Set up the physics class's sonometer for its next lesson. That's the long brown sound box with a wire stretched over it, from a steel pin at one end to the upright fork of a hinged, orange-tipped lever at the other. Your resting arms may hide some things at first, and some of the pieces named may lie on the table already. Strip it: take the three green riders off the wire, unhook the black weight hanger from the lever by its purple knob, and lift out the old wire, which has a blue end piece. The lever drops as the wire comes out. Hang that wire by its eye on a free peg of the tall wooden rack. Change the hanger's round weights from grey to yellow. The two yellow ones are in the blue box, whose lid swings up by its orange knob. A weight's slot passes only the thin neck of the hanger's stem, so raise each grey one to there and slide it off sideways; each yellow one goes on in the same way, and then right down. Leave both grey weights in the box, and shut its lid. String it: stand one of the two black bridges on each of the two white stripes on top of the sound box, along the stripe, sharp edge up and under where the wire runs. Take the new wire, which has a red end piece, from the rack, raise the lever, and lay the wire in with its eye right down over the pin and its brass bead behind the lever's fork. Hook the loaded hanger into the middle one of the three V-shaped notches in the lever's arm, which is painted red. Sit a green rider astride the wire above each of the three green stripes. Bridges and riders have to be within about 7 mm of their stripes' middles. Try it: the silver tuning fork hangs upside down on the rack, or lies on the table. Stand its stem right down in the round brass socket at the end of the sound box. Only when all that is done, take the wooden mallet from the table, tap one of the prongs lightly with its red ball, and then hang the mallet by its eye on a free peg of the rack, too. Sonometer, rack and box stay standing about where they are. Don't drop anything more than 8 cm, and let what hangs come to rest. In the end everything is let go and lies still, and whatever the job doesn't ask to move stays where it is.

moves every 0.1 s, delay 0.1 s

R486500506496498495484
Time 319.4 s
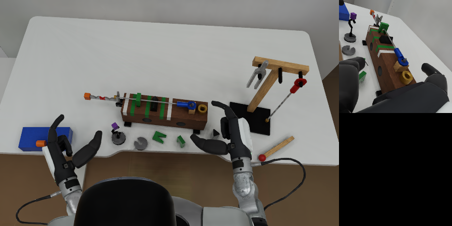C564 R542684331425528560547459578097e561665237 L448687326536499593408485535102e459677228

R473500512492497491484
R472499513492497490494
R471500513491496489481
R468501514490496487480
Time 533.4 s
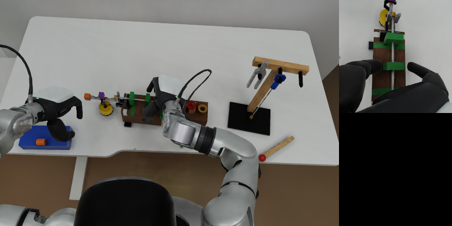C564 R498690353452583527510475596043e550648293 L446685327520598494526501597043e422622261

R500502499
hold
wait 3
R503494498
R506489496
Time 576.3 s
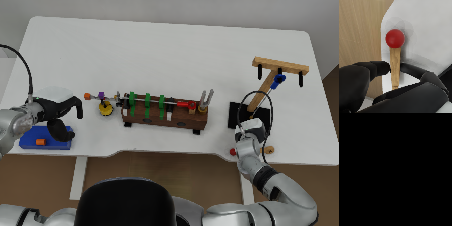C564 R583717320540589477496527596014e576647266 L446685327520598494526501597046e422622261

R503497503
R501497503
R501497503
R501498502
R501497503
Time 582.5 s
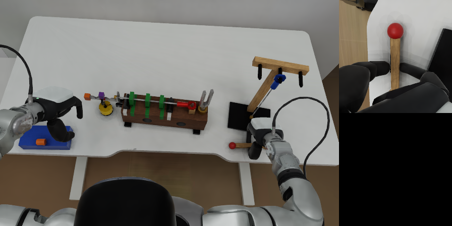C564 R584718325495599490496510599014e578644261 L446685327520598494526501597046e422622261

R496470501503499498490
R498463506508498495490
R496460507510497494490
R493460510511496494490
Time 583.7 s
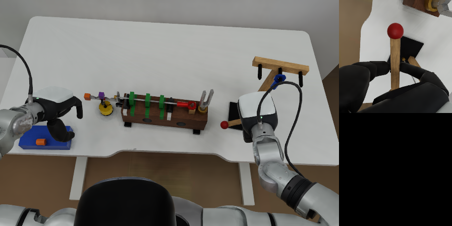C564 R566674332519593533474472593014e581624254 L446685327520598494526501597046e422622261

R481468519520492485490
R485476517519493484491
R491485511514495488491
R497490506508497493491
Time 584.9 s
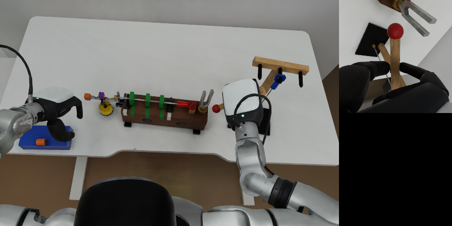C564 R559665338528578555461457581014e581631258 L446685327520598494526501597047e422622261

hold
hold
hold
hold
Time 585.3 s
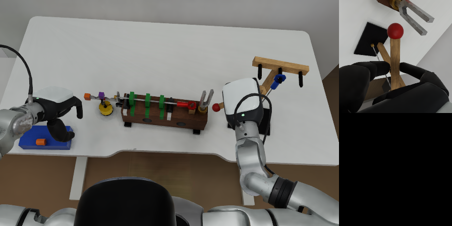C564 R559665339528578556461457581014e581632258 L446685327520598494526501597047e422622261

R499504509502504503491
R498508519504508506491
R498511525506511507491
R502512525506512506491
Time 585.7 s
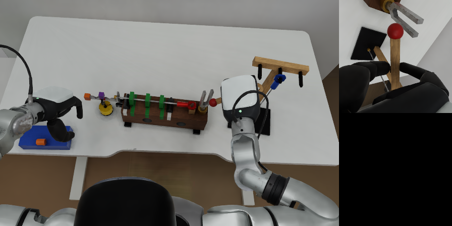C564 R558666344526578557470450581014e580638262 L446685327520598494526501597047e422622261

R503509506504507504491
R508503490502504500491
R505497481
R499494489
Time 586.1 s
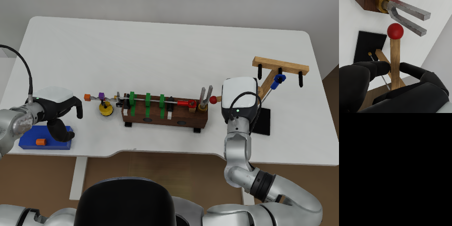C564 R560670343528578556478449583014e578644264 L446685327520598494526501597047e422622261

R498494491
R498496492
R499496491
R499495492
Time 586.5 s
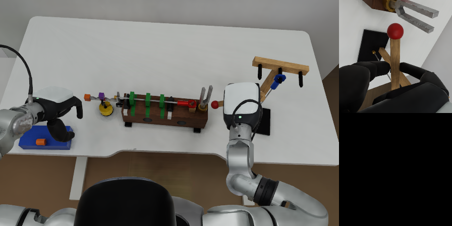C564 R561670340528578556478448583014e579643261 L446685327520598494526501597047e422622261

R499495492
R499495493
R499495493e501501490
R499496495e500502491
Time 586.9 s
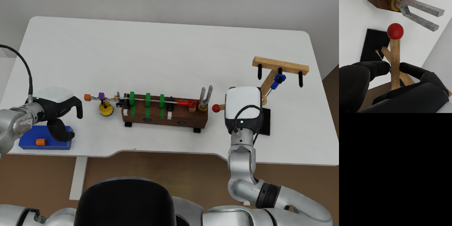C564 R562670337528578556478449583014e579642258 L446685327520598494526501597047e422622261

R497494499503499500491
R496495501
R496497500
R497498500
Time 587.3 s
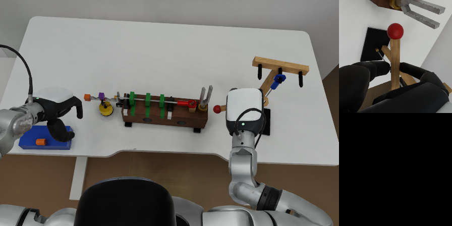C564 R562669336528577557478447582014e579642257 L446685327520598494526501597047e422622261

R497498500
R497499500
R498499500
hold
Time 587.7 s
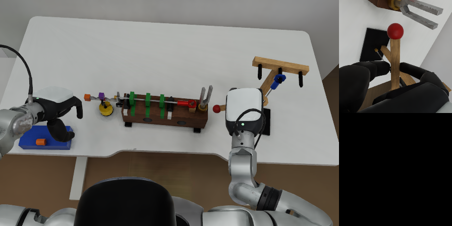C564 R561668337528576558477446581014e579643257 L446685327520598494526501597047e422622261

hold
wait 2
R502501500502497493491
R504501499505495486491
R507500500507493480491
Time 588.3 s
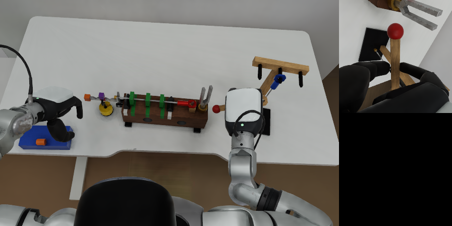C564 R561669336531573561472446579014e579643256 L446685327520598494526501597047e422622261

R507499501508492479491
R507500501507491479491
R507501501507491479491
R508502501507492479491
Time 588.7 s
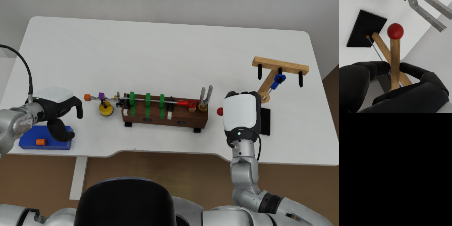C564 R563668337540558571451448570014e580642253 L446685327520598494526501597047e422622261

R508502502507492479491
R509503502506493479491
R509503503506493479491
R509504503506493480491
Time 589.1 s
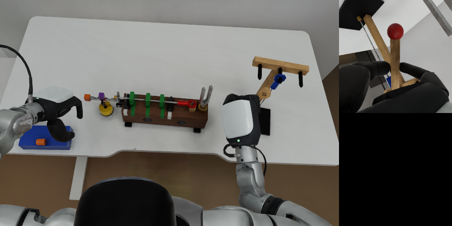C564 R565668338544540580433456559014e579643253 L446685327520598494526501597047e422622261

R509504504506493480491
R509503505506493480491
R509503506507493480491
R509503507507493480491
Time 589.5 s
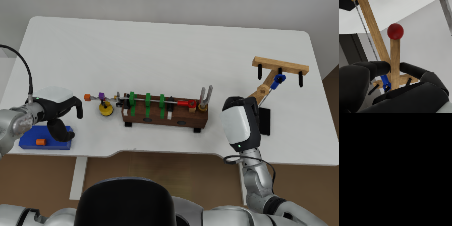C564 R567669339543522588418468548014e579645253 L446685327520598494526501597047e422622261

R510503507506494480491
R511501507506494480491
R511501507506495481491
R511500505505498487491
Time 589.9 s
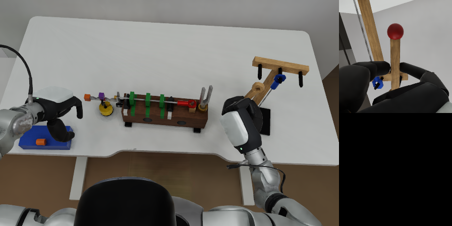C564 R567670342535505593408485536014e577649256 L446685327520598494526501597047e422622261

R512498506504500491491
R511497507503500493491
R510497507503501496491
R511498504501503498491
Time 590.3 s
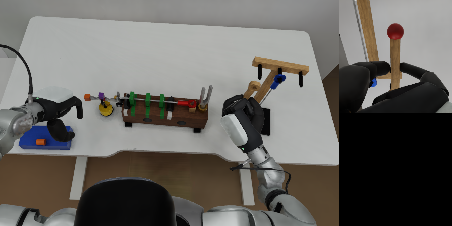C564 R567670344531497595405494531014e576651258 L446685327520598494526501597047e422622261

R510498502501503501491
R509497501501503501491
R510497502500504501491
R510497502500504501491
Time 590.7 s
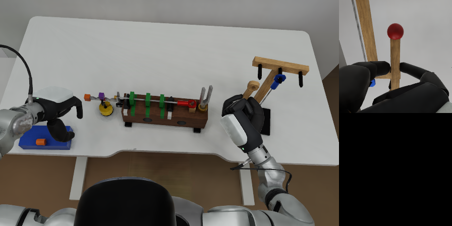C564 R567670344531497595405494531014e575651258 L446685327520598494526501597047e422622261

R508498501500503501491
R505499500
R503500500
hold
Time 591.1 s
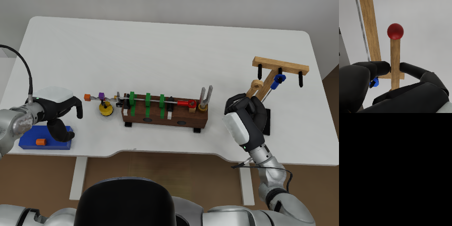C564 R569669344533497594406493533014e576651258 L446685327520598494526501597047e422622261

hold
hold
R501499502500498501491
R502499503499496501491
R504499505498496502491
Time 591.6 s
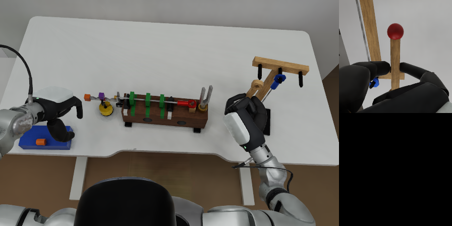C564 R569670344531498595405493531014e576651258 L446685327520598494526501597047e422622261

R504500505498496503491
R503499505499497502491
R504499504
R502500504
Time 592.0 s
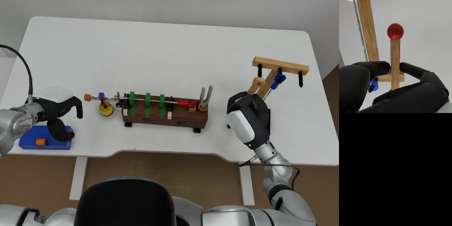C564 R570669346527500596404492527014e576650260 L446685327520598494526501597047e422622261

R501500504
R501500504
R501500504
R501500504
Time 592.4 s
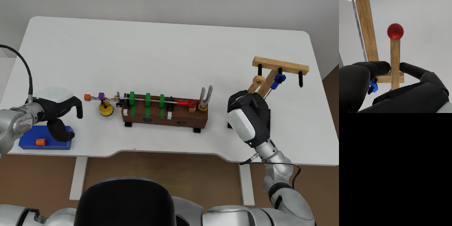C564 R570669347527500596404492527014e575651260 L446685327520598494526501597047e422622261

R501500504
R501500503
hold
hold
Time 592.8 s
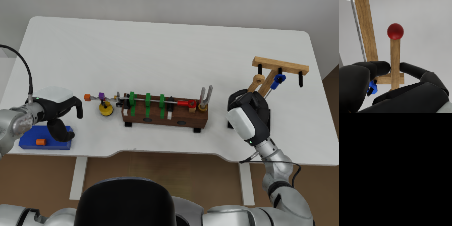C564 R571670348527500596404492527014e575651261 L446685327520598494526501597047e422622261

hold
hold
hold
hold
